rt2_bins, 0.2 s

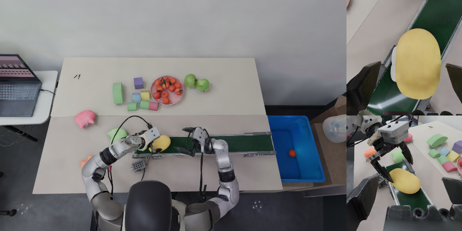R 298 -94 217, 28 90 -34, 93 -34 -11, 85. L 317 15 129, 29 -53 -79, -87 -49 0, 84. Camera 33 -48 1066, 41 -2 -91, 0 -100 2

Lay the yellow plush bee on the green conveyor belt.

0 128 128 128 128 128 128 1 122 138 148 113 120 129 0
